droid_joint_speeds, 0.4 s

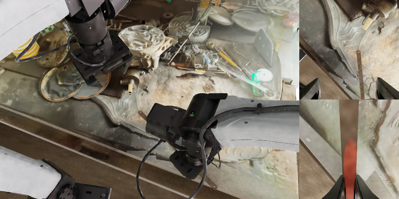R joints 71 118 85 -60 0 22, 118 20 28, -2 -4 -100, 75 -66 1, 13. L joints -24 86 85 -84 -5 -66, 253 233 198, 12 3 -99, 68 -74 6, 63. Camera -36 69 576, 52 14 -84, 14 -99 -7

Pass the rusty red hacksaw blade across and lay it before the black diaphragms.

[-0.06, 0.16, 0.60, -0.42, 0.00, -0.29, 0.91, -0.11, 0.09, -0.14, 0.12, 0.09, -0.38, 0.47]
